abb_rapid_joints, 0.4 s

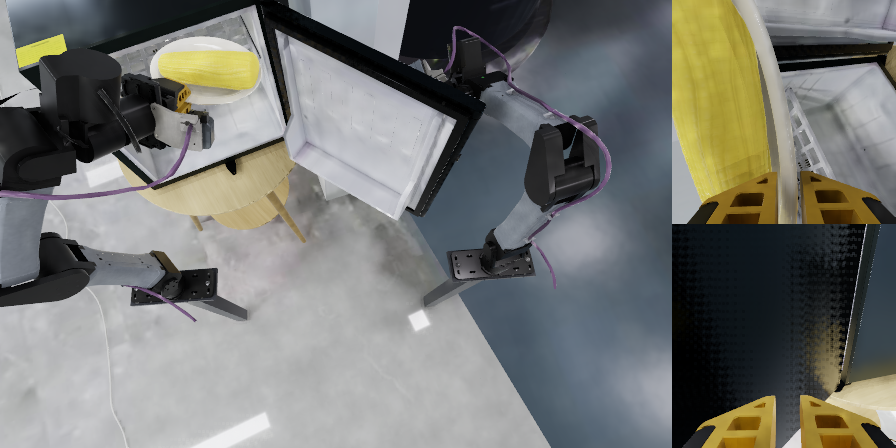R joints 13 98 69 -20 -81 -47, 317 -155 250, -13 98 -12, 99 12 -3, 8. L joints -52 75 121 -80 -16 73, 205 215 471, 71 -45 -54, -51 21 -84, 7. Camera -197 2 978, 33 -2 -95, -7 -100 -1
T_ROB_R: MoveAbsJ [13.4,98.1,69.2,-20.3,-80.5,-46.8], vmax, fine, tool0;
T_ROB_R: g_MoveTo 8.1;
T_ROB_L: MoveAbsJ [-52.0,75.3,120.8,-80.1,-16.4,73.5], vmax, fine, tool0;
T_ROB_L: g_MoveTo 7.0;

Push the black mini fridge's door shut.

T_ROB_R: MoveAbsJ [17.3,100.2,65.4,6.8,-80.7,-26.3], vmax, fine, tool0;
T_ROB_R: g_MoveTo 7.3;
T_ROB_L: MoveAbsJ [-50.4,79.7,132.4,-83.5,-11.8,76.8], vmax, fine, tool0;
T_ROB_L: g_MoveTo 0.0;
